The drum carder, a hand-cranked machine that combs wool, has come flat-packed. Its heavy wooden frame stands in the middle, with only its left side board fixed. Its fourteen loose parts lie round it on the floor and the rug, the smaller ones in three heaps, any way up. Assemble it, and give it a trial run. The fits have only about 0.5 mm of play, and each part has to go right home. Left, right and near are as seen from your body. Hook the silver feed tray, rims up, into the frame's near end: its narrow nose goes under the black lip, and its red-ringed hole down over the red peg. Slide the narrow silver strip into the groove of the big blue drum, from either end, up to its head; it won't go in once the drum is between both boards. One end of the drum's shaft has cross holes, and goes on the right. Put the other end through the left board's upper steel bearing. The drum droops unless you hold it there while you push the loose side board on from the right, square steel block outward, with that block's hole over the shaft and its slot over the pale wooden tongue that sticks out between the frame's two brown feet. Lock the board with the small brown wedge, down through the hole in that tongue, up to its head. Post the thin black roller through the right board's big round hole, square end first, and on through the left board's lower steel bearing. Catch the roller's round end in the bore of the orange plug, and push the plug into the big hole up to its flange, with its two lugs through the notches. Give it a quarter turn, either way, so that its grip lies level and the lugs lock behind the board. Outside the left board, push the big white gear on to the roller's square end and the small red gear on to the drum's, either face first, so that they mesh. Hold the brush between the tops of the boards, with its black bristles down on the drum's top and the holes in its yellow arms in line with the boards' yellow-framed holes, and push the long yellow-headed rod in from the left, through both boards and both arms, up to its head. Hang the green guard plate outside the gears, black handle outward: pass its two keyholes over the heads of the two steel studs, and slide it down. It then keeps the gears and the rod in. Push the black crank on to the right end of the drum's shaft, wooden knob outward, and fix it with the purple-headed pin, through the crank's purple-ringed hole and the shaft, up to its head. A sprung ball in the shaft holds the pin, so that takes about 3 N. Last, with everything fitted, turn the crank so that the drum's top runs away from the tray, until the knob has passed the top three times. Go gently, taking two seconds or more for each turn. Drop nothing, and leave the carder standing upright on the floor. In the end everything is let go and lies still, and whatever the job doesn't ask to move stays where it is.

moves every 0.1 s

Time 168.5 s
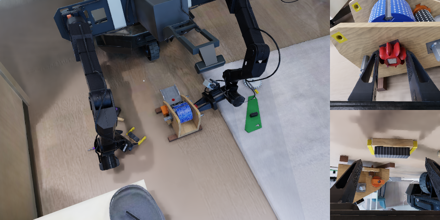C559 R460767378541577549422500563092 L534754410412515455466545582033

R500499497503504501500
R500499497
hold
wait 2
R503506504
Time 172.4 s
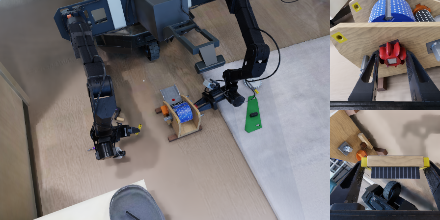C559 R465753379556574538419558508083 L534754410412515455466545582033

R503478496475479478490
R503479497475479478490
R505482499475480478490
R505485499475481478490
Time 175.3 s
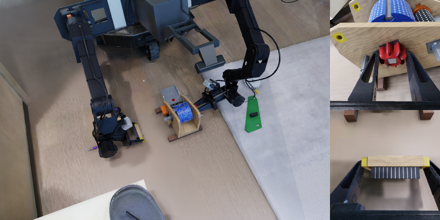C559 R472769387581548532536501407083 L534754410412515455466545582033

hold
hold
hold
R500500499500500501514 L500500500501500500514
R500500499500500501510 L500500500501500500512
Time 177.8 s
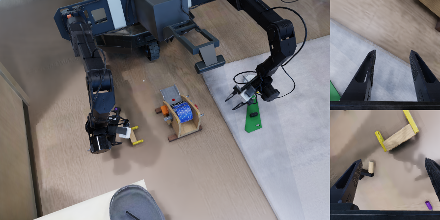C559 R456753380539587532478542412092 L578757416435571473432461561044

R505491501508515528500 L540500502529486490500
R508495500507515527500 L540500503529486489500
R511502499505515527500 L539501507529486489500
R514506499505515527500 L539502510528485488500
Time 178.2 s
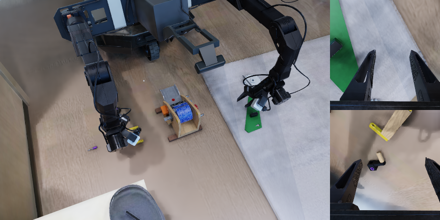C559 R457752380507594534442532425092 L593758419450587495416453527044

R518514500502516526500 L538505514528484487500
R519521502500516527500 L537507518529483487500
R523526507497516527500 L535511521528481486500
R525529508494516526500 L535513523526481484500
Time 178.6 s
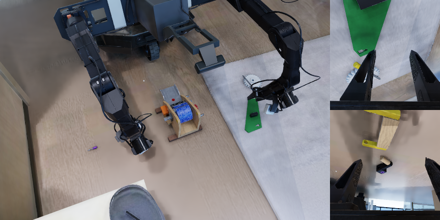C559 R462759380477592533418500443092 L608761427466592521406468486044

R525525510491514523500 L531514527524482484500
R522521510489512521500 L529513528522482485500
R518509506488509516500 L524507524518485487500
R514502501488507513500 L521503520515488488500
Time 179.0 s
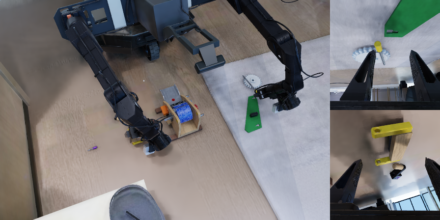C559 R469766383456586524414467461092 L618765438477588541409495459044

R508496498491504509500 L514498513510492491500
R506495495493502505500 L510495507507495494500
R502497498496501503500 L505496503504497497500
L502499501
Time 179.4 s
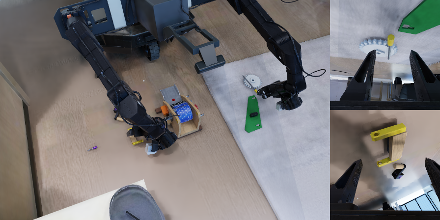C559 R471764381451585518415458467092 L621763440480586547412505453044

hold
hold
hold
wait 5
R498500499502501497460
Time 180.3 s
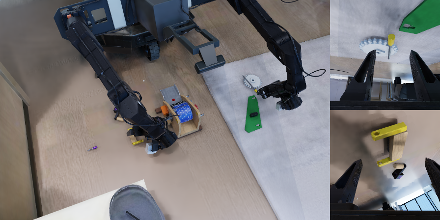C559 R471764382451585518415458467086 L621763440480586547412506452044

R495500499504501494460
R490498499507502490460
R487494496507503488478
R486495494506502485490
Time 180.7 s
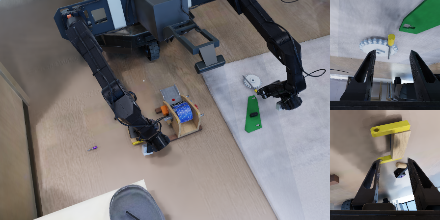C559 R469764382465589528410475465039 L621763440480586547412506452044

R487498494505500483500
R488500494503500486500
R490500495502499488500
R494499496501499491500
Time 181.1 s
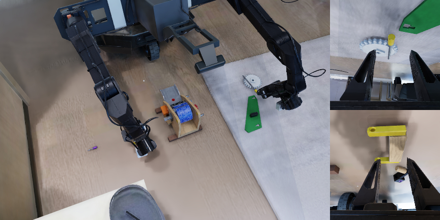C559 R466764380483593532407496464038 L621763440480586547412506452044

R494497496500499494500
R497497497499500497500
R498498498
hold
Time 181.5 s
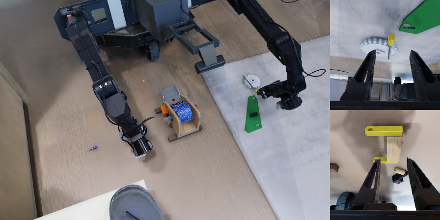C559 R465764380486594532407499463038 L621763440480586547412506452044

hold
hold
R498507502 L498506503501500498481
R497515505 L496512506502501496481
